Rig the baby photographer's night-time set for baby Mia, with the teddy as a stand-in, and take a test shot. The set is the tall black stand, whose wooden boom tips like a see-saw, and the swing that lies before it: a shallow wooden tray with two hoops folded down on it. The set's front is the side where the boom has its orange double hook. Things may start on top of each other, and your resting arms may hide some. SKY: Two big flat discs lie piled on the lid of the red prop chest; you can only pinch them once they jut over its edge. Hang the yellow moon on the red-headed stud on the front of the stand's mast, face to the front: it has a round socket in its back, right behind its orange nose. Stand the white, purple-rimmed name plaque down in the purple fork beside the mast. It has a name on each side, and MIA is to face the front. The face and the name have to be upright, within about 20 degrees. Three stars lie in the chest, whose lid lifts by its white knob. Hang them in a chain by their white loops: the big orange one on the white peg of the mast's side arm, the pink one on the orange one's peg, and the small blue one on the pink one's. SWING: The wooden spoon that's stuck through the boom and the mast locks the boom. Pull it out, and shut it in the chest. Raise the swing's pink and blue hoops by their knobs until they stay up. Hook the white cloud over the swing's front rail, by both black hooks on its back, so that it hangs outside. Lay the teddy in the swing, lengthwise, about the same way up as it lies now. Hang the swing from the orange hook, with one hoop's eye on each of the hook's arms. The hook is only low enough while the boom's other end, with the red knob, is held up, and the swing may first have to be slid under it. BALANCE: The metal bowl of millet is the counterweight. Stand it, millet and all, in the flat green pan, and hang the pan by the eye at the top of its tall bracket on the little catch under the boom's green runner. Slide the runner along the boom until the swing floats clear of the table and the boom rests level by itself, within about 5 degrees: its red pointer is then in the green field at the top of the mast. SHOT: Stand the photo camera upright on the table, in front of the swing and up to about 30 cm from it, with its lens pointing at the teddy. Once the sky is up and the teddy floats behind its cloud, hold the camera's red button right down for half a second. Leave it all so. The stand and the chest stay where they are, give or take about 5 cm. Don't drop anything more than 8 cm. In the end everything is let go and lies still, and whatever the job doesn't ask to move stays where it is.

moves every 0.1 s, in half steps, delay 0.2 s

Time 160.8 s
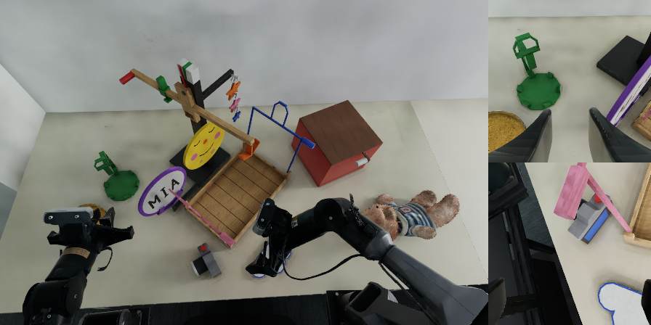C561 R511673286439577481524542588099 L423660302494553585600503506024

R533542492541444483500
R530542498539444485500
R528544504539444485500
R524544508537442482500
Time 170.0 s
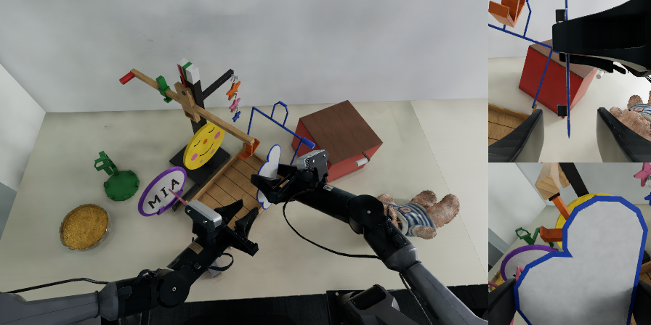C561 R516647323421532553561552560082 L503652302565517574575466443036

L513504515
L524508526
L530510530
L525506516
L521506511
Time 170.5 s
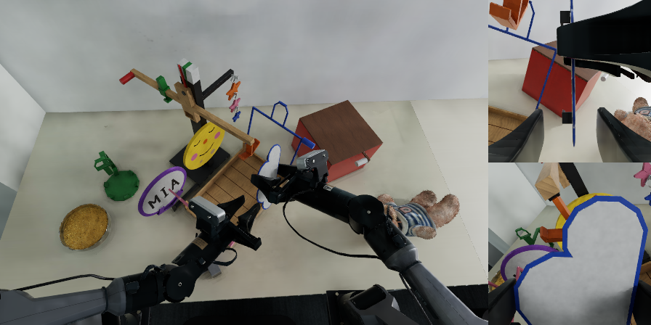C561 R516647323421532553561552560082 L505653305563517576576467444036

L519504511
L519504511498502498500
L517504509
L515504509
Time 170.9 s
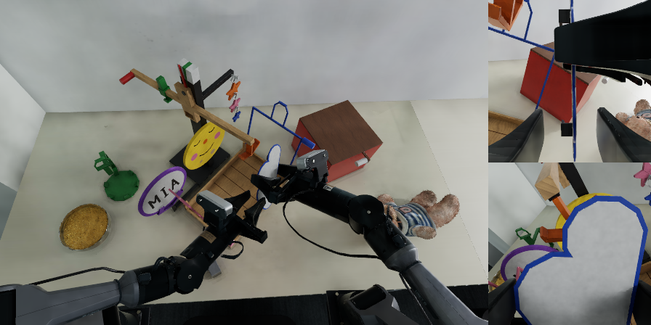C561 R516647323421532553561552560082 L508654309563517576576467444036

L515504509
L515504509
L514504505
L510502501
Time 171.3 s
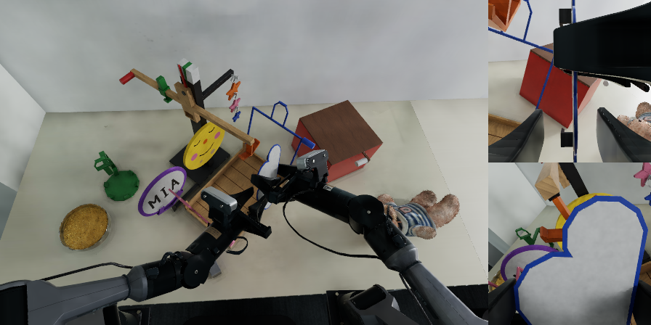C561 R516647323421532553561552560082 L510655311563517576576466445036

L506500496
L504500496
L504500494
L504500494
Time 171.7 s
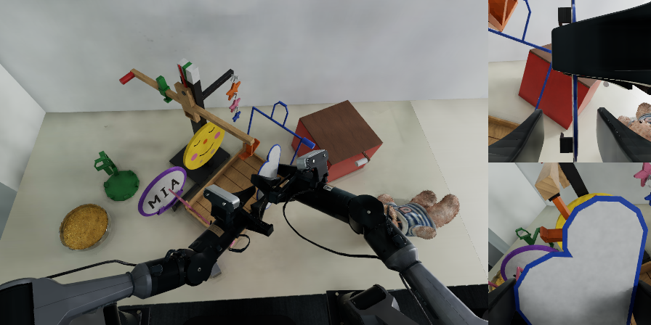C561 R516647323421532553561552560082 L511655312563517576576466445036

L504500496
L502500498500502498464
L500498498500502498464
L500500498500500500480
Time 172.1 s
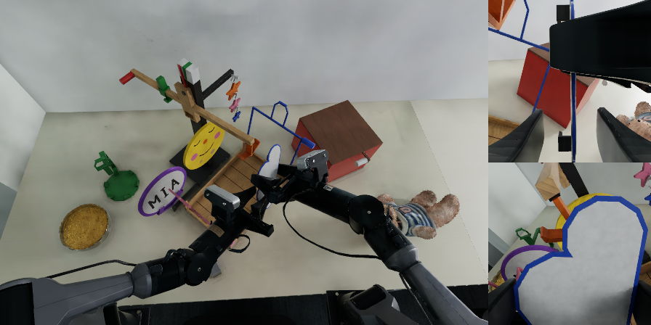C561 R516647323421532553561552560082 L511655312564517575576466444028

hold
hold
hold
hold
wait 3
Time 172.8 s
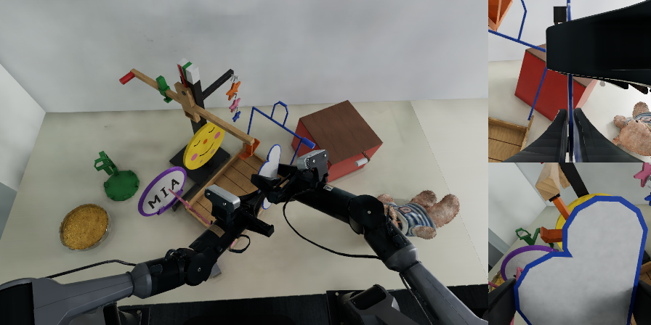C561 R516647323421532553561552560082 L511655311564517575575466444003

R500500500500500500519
R500500500500500500519
R500500500500500500512
hold
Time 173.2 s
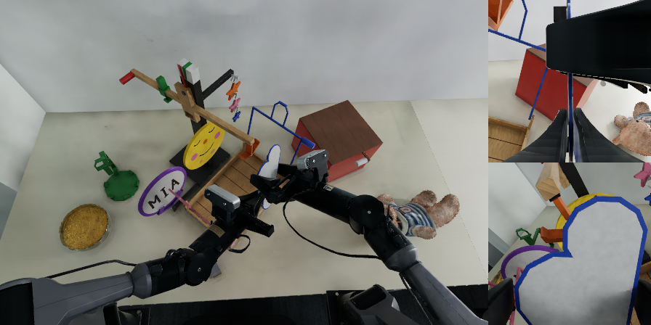C561 R516647323421532553561552560093 L511655312564517575575465444003

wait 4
R521492485
R542482469
R569480460498506496500
R583488459495512492500
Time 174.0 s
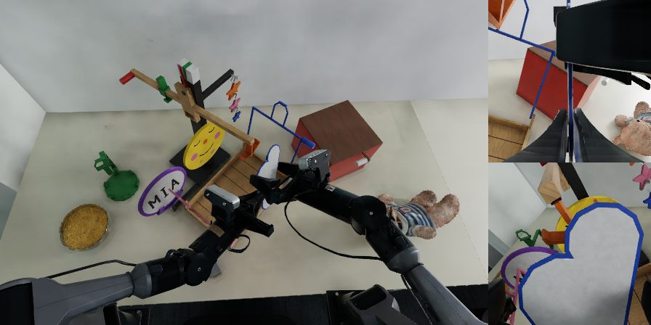C561 R518645322422531554561551560099 L511655312563518575576465444003

R600504475495526484500
R611516487495538478500
R617532494496546468500 L531504488490514499498
R619544494496548464500 L560508474480528499498
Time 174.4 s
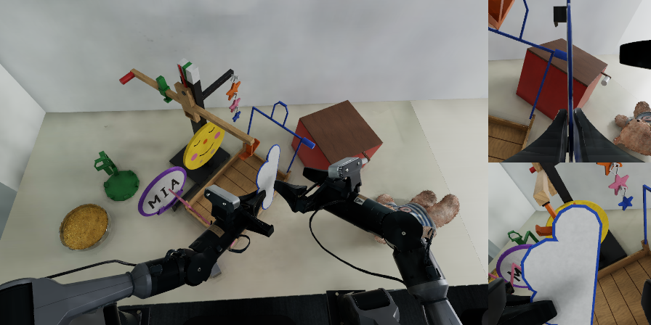C561 R532641316428534561569547555099 L511655312564517575576466444003

R617556490497548460500 L589530458464542504498
R619558490499546458500 L604548451453546511498
R617556490501544458500 L595576458448542525498
R615554490501542460500 L582596469450538535498
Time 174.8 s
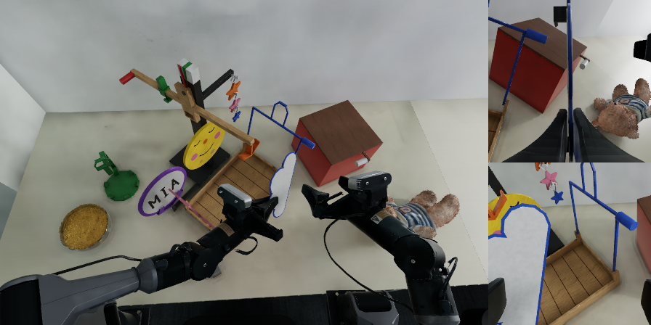C561 R549646314454547576589530535099 L520658307574526562567459438003

R605550491501538462500 L555606488457532545498
R597546490502534466500 L532608504464526556498
R563528494501522478500 L494608528478518565498
R532514500503512488500 L467608542487512569498
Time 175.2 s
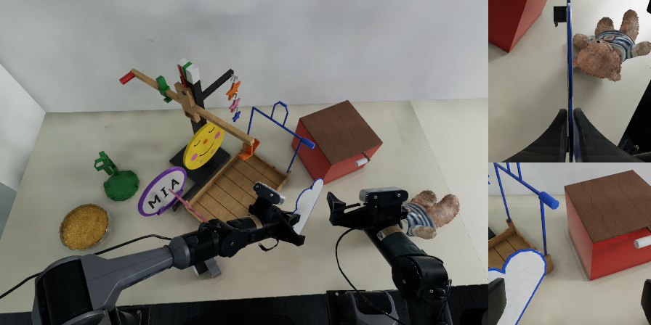C561 R566654311484553583599508514099 L533673303577554534561454435003

R512506503502506496500 L440604552493502570498
R506504502 L424598555500498566498
R502504502 L423582547504496554498
R500504504 L429566541505494544498
